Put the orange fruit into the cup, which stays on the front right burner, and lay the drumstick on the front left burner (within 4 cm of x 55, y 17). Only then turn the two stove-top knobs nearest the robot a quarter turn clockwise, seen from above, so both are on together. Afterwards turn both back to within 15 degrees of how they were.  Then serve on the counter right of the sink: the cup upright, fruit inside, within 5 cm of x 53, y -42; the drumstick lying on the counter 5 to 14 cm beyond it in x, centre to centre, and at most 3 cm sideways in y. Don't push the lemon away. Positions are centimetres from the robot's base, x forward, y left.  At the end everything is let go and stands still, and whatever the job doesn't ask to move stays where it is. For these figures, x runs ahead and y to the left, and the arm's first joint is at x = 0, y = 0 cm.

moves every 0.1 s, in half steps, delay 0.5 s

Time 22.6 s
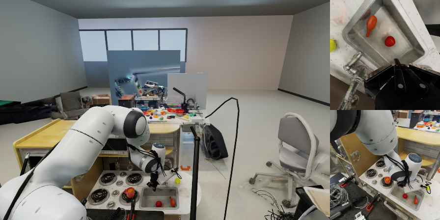C518 R482710467489599508433498426000e456558395

R598558509499522447532
R601560513500522443523
R592552520499518447514
R583542524502516451505
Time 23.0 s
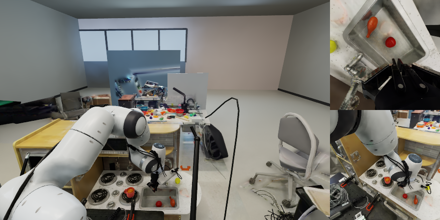C518 R485712467493599508432501427020e454561396

R558524525503510466500
R542510523505506477500
R529496518505504485500
R525488516506504489500
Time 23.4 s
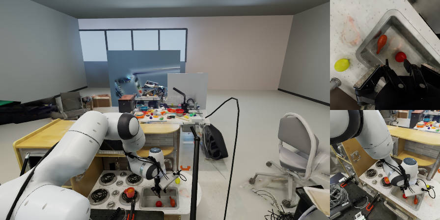C518 R500721465519598504426517434052e444571403

R522484513506504491500
R518486512504504493500
R510490508504502493500
R505494505
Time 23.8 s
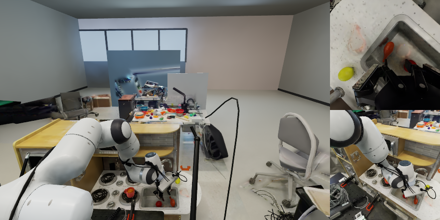C518 R503725466527596503427523436052e438578406

hold
hold
R499502496
R501500494
